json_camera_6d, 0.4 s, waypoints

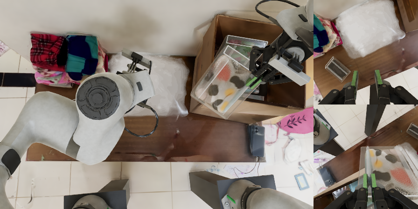R 261 -60 601, -35 54 76, -84 -54 0, 10. L -93 -36 691, 0 -8 100, 91 40 3, 36. Camera 1129, 5 -21 -98
{"right": {"position": [0.261, -0.060, 0.601], "rotation": [-0.414, 0.641, -0.646, -0.839, -0.544, -0.001], "gripper": 0.010}, "left": {"position": [-0.093, -0.036, 0.691], "rotation": [0.406, -0.911, -0.070, 0.914, 0.404, 0.035], "gripper": 0.036}}

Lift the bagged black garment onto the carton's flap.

{"right": {"position": [0.357, -0.088, 0.588], "rotation": [-0.340, 0.847, -0.409, -0.922, -0.386, -0.034], "gripper": 0.000}, "left": {"position": [-0.235, -0.001, 0.775], "rotation": [0.150, -0.983, 0.111, 0.968, 0.168, 0.185], "gripper": 0.036}}
